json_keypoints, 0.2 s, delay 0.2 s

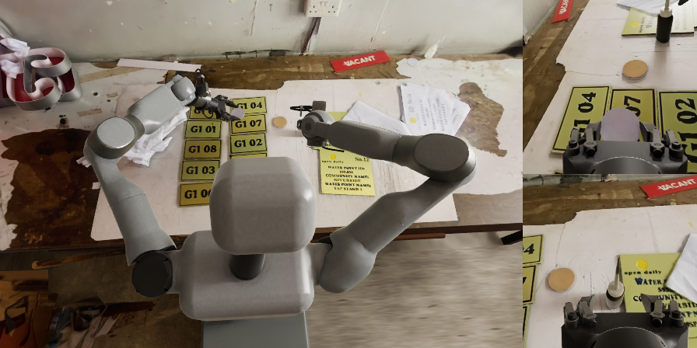R 569 -260 119, 60 -11 -79, -12 -99 4, 69. L 671 29 77, 23 -66 -71, -97 -15 -18, 58. Camera -139 -24 1092, 46 -3 -89, -5 -100 1
{"right": {"points": [496.1, -246.5, 214.1, 574.2, -216.0, 117.5, 563.2, -303.8, 121.5]}, "left": {"points": [643.4, 108.5, 162.4, 633.4, 23.1, 70.2, 708.9, 34.6, 84.0]}}

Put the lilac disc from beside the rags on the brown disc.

{"right": {"points": [496.1, -246.5, 214.1, 574.2, -215.7, 117.4, 563.1, -304.2, 121.4]}, "left": {"points": [640.2, -15.2, 145.6, 653.7, -104.3, 59.8, 712.3, -75.5, 64.1]}}
